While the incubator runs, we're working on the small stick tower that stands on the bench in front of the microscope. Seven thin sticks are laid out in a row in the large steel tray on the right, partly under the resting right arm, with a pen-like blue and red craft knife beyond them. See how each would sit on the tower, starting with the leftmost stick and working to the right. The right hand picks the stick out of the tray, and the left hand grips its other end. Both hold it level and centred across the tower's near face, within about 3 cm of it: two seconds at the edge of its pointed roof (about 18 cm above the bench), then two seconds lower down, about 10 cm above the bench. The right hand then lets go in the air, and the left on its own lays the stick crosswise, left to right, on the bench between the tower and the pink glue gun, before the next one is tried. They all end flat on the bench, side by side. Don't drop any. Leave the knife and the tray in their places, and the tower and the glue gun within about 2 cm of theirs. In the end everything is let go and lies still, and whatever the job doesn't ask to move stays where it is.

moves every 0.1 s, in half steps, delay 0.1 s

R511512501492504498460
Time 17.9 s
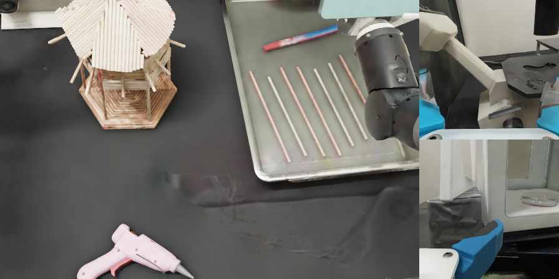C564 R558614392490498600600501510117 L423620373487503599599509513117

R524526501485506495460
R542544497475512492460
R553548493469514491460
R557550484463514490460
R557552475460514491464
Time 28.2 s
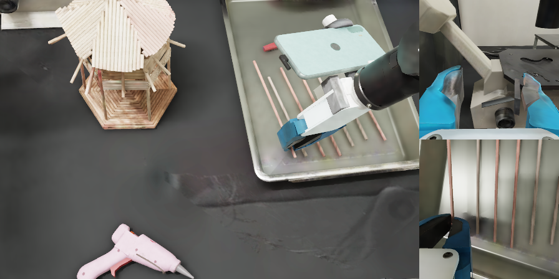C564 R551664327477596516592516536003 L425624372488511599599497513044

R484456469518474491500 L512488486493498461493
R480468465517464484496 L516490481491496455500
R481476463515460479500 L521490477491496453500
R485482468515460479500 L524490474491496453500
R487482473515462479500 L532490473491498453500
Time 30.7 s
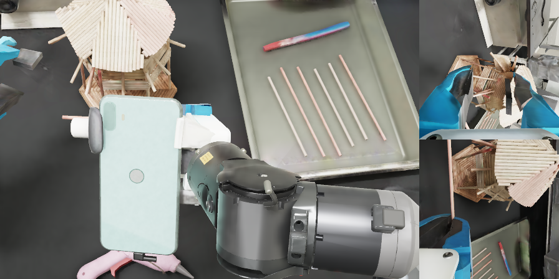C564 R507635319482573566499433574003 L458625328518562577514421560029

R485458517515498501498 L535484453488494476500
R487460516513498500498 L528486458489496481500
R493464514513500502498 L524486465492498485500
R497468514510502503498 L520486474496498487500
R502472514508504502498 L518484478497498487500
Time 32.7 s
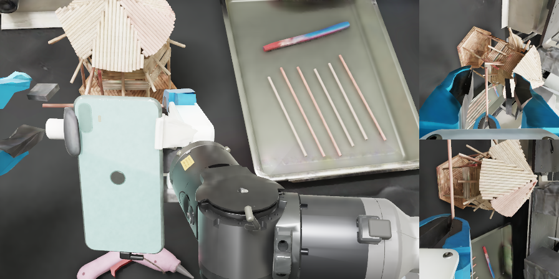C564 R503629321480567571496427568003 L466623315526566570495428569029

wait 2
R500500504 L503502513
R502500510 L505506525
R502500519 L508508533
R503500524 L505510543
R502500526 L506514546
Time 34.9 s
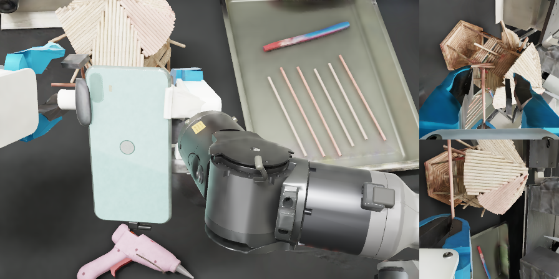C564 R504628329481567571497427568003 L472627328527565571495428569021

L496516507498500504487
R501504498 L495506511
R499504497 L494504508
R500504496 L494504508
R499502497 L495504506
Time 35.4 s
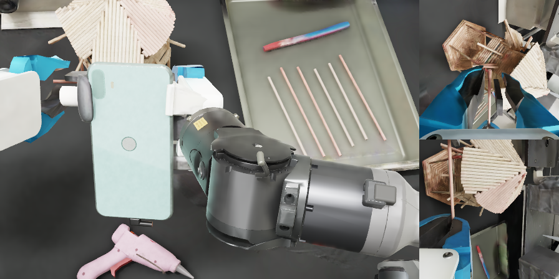C564 R505628329481567572497426568003 L473628328528566570496429570003

R497502496 L495502504
R497502496 L494500504
R497500496 L494500504
R497500496 L495500504
R497500496 L495500504
L496500503
L496498503
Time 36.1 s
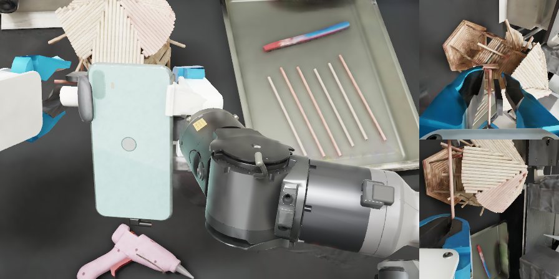C564 R505628329481567572497427568003 L473629328528567569496429570003

L496498503
L496498503
L496498503
hold
L498498504
L499498502
L499498502
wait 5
R498508499 L496506500
R495518497 L494514499
R494532495 L494528495
R496546494 L496538491
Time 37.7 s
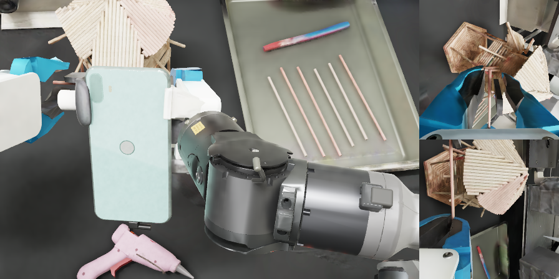C564 R504629329481567572496426568003 L472631329527567570496429570003

R498552495 L498542490
R500552496 L500540491
R502552496 L501536489
R502552496 L501536489
R502550496 L501536489
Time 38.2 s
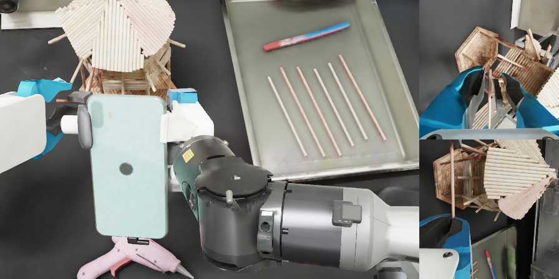C564 R504639327480567571496427568003 L472641327527567569495430571003

R503548499 L503532490
R504536502 L504520493
R505526512 L503510504
R505518521 L505504512
R506518523 L506502514
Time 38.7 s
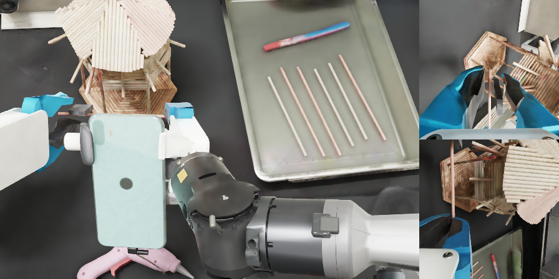C564 R503645326480567572496426568003 L471647327526567569495429570003

R505518525 L504502513
R507516522 L505500512
R507516522 L505500512
R508516524 L507498513
R508514524 L507498513
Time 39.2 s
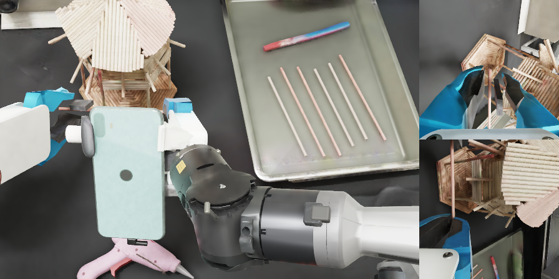C564 R503647329480567571496427568003 L471649329526567570496429570003

R511512519 L509494509
R511510514 L510492503
R510508512 L509492500
R510508512 L509492500
R511508510 L509492500
R509508509 L510492498
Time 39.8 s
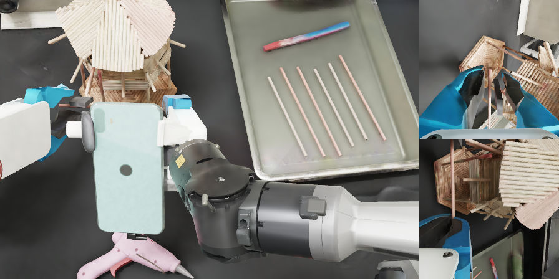C564 R502647330479567571496427568003 L470650331526567570496429570003

R510506507 L510492498
R509506505 L511492497
R509506505 L511494497
R508506502 L512494495
R506506501 L511494497
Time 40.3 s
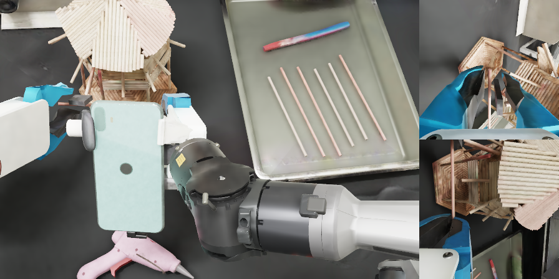C564 R502647331479567571497426568003 L470649331526567570496428570003

R506506501 L509494496
R506506501 L508496497
R506504501 L508496497
R506504501 L506496496
R504504500 L506496496
R504504500 L505496498
R504502502 L505498498
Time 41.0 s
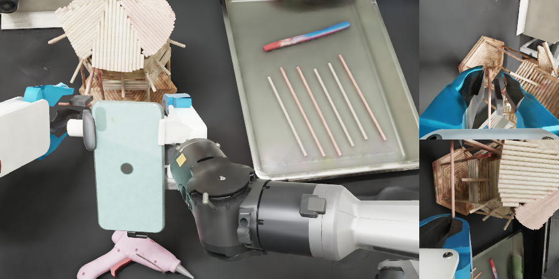C564 R502648331479567571497426568003 L470649331526567570496429570003

L505498498
L503496499
L503498499
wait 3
R500500500502500501514
R500500500502500501513
R498500499500500500509
R492492498 L493504501
R489490499 L490504502
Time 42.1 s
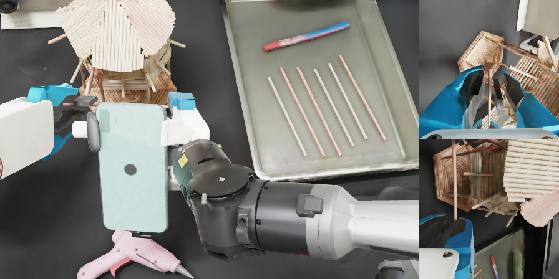C564 R504649331481567572496427568015 L472648331528566569496429570003

R489490499 L492504503
R504476484 L492504503
R518464469 L493504501
R547462465498502504500 L497512496495500502498
R570468468495506504500 L500522491488502501498
R577478476494508504500 L504530484484504501498
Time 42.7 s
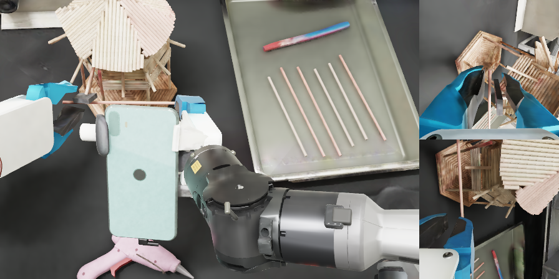C564 R508645327481568571499427569015 L472647332527566570494428569003

R570492486487516507500 L507554468468506502498
R561502495480524512500 L511576452454506501498
R553508502476530517500 L506586445446504504498
R544508502474532520500 L500588439444502505498
R529502504477532524500 L495586448444500508498
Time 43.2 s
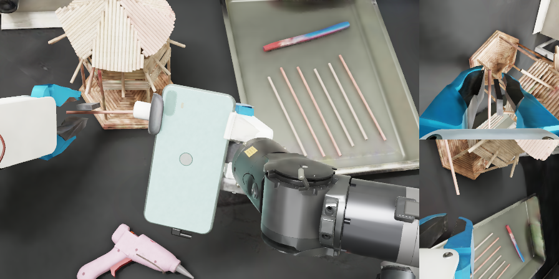C564 R523646325489575565515437576015 L473653328528577557493443582003

R522498505477530527500 L494584454444500509498
R521496506477530527500 L494582463454500510498
R519496507479530528500 L495580466463502510498
R519496507479530528500 L500570469476504508498
R521496508481532528500 L501558471484506505498
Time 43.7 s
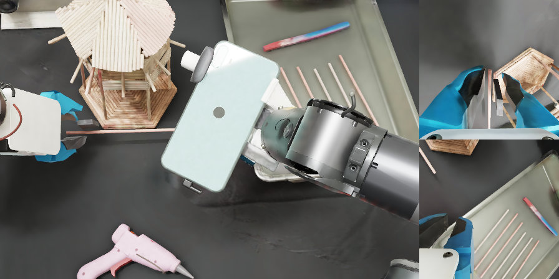C564 R532649325494586551543456579015 L471664325523590536490465593003

R525496508481532528500 L502546474489508503498
R529498508481532528500 L501544476491508504498
R529500508482530527500 L502540474491508504498
R529500510482530527500 L502536474489506503498
R530502511484530528500 L502534474489508503514
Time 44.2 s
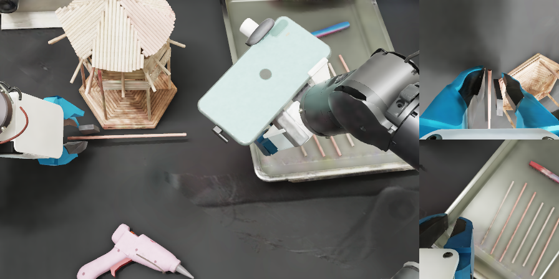C564 R541653325492593537568478570015 L471667325523591534490467594003

R533506510482532527500 L502532474491508504509
R533514506481532524500 L502530474492508503500
R536522500477532522500 L502530474492508503500
R534526499477532522500 L502512479492506503500
R535526498477534524500 L503488486495504502500
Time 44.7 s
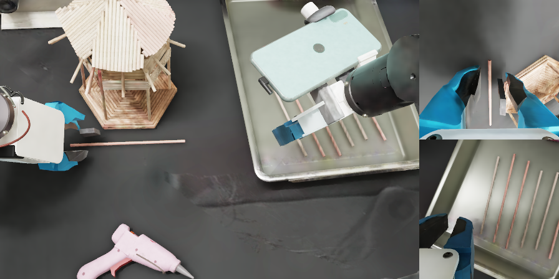C564 R549656327484595526586500552015 L471670323522592532492469595012

R526520498483526520500 L495454484501502498500
R517514497489520517500 L487430482505502498500
R507508499494512512500 L484434483508502497500
R501504498496506507500 L478430477513502496517
L474430471519502494517
